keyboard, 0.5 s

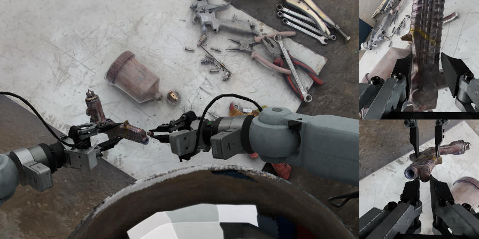R -59 1075 194, -80 59 12, -17 -40 90, 11. L -140 1125 207, 77 50 41, 6 58 -81, 33. Camera 1249, 0 98 21, 100 0 0

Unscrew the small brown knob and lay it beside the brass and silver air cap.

R> d11 r5 w6 k2 e2 l3 x11 L> d2 f4 s3 k3 q2 j1 x33
